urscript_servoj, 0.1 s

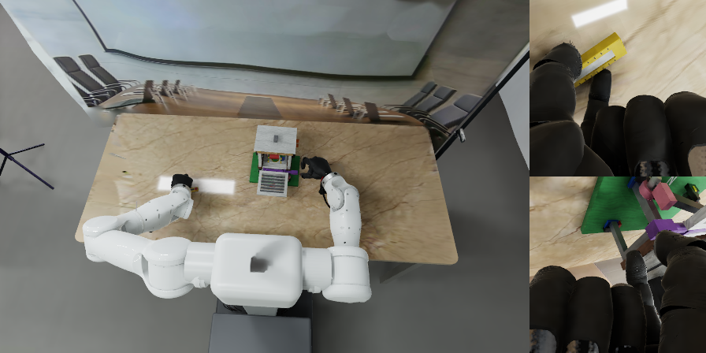R joints -89 -75 90 -94 -53 -19 25, 497 -149 123, 9 86 -50, -99 12 2, 20, tips 10 -130 186, 12 -161 187, -3 -130 114, 11 -124 105, 25 -126 96. L joints 47 -26 -1 -94 31 41 -3, 438 364 6, 2 -1 -100, 93 37 1, 21, tips -12 141 199, -12 160 187, -25 138 99, -4 131 97, 12 130 94. Camera -166 -34 1308, 47 3 -88, 5 -100 -1
servoj([-1.5530, -1.3172, 1.5681, -1.6340, -0.9190, -0.3234, 0.4361]) # right
rq_move(202) # right
set_thumb([0.010, -0.130, 0.186]) # right
set_index([0.012, -0.161, 0.187]) # right
set_middle([-0.003, -0.130, 0.114]) # right
set_ring([0.011, -0.124, 0.105]) # right
set_little([0.025, -0.126, 0.096]) # right
servoj([0.8276, -0.4516, -0.0227, -1.6391, 0.5389, 0.7135, -0.0484]) # left
rq_move(203) # left
set_thumb([-0.012, 0.141, 0.199]) # left
set_index([-0.012, 0.160, 0.187]) # left
set_middle([-0.025, 0.138, 0.099]) # left
set_ring([-0.004, 0.131, 0.097]) # left
set_little([0.012, 0.130, 0.094]) # left

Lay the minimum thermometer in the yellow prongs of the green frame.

rq_move(195) # right
set_thumb([0.010, -0.131, 0.186]) # right
set_index([0.012, -0.160, 0.186]) # right
set_little([0.025, -0.127, 0.096]) # right
servoj([0.8314, -0.4500, -0.0226, -1.6360, 0.5373, 0.7129, -0.0422]) # left
rq_move(199) # left
set_index([-0.012, 0.160, 0.186]) # left
